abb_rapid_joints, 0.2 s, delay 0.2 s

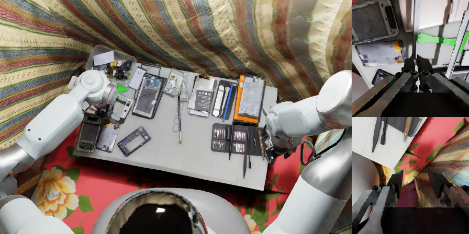R joints 58 69 -150 108 136 -27 5, 276 -345 105, -24 -17 -96, 43 -90 5, 44. L joints 20 -47 28 -90 -146 -18 -81, 435 229 53, 0 -1 -100, 93 -37 0, 6. Camera 116 -24 1369, 23 2 -97, 3 -100 -1
T_ROB_R: MoveAbsJ [57.6,68.7,-149.8,108.1,136.1,-27.4,5.3], vmax, fine, tool0;
T_ROB_R: g_MoveTo 44.1;
T_ROB_L: MoveAbsJ [20.1,-46.6,28.0,-90.0,-146.2,-17.6,-81.4], vmax, fine, tool0;
T_ROB_L: g_MoveTo 6.3;

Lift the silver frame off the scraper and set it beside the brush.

T_ROB_R: g_MoveTo 45.1;
T_ROB_L: MoveAbsJ [18.8,-47.3,30.7,-95.2,-144.6,-14.4,-84.0], vmax, fine, tool0;
T_ROB_L: g_MoveTo 0.0;
